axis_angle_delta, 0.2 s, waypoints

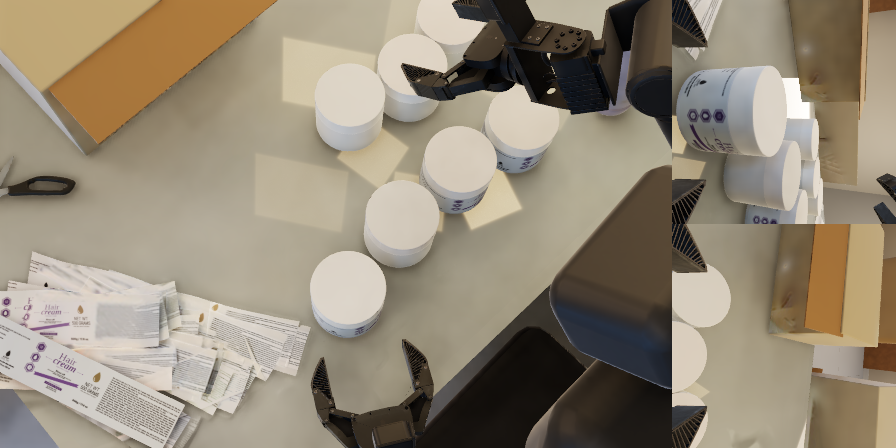R 481 -216 221, 80 13 -58, 17 -98 2, 108. L 267 91 48, 85 -49 -21, -50 -87 0, 108. Camera 119 271 1214, 24 -22 -95, -68 -74 0

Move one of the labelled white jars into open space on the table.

left position: 0.2 -0.2 0.0; rotation: -1.00 0.07 0.03 0.2
